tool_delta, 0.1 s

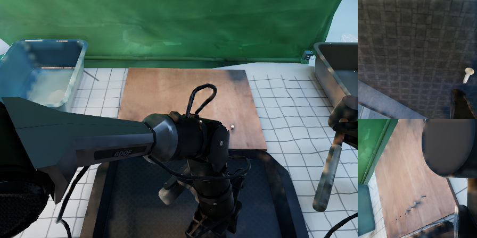R 360 407 343, -50 53 69, 49 83 -28, 19. L 97 491 168, 26 93 -25, 68 1 73, 16. Camera 531, 2 74 67, 100 -3 0

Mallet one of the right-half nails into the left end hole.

R500500500500500500481 L512501517499499502499
